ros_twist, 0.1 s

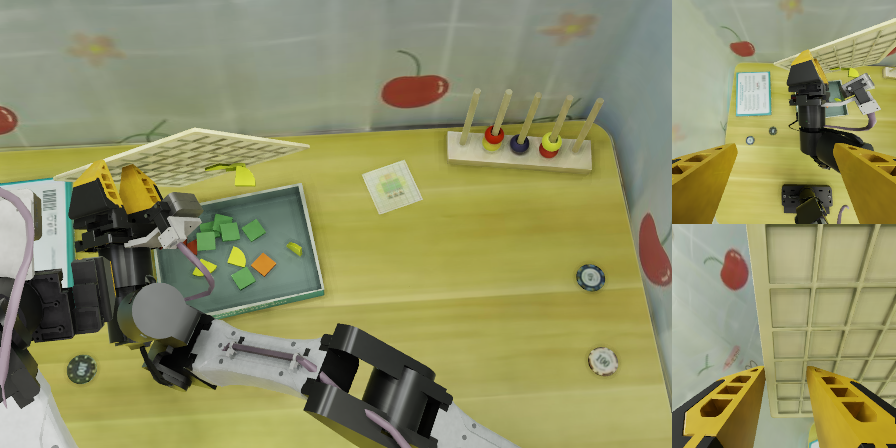R 402 263 267, 96 6 28, 26 -55 -79, 39. L 243 314 356, 57 0 -82, 1 -100 0, 94. Camera -55 58 1110, 40 -4 -92, -10 -99 0

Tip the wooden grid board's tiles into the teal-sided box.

right_twist: {linear: {x: -0.016, y: -0.044, z: 0.047}, angular: {x: 0.50, y: 0.05, z: 0.18}}
right_gripper: {position: 0.000}
left_twist: {linear: {x: 0.000, y: 0.000, z: 0.000}, angular: {x: 0.00, y: 0.00, z: 0.00}}
left_gripper: {position: 0.094}
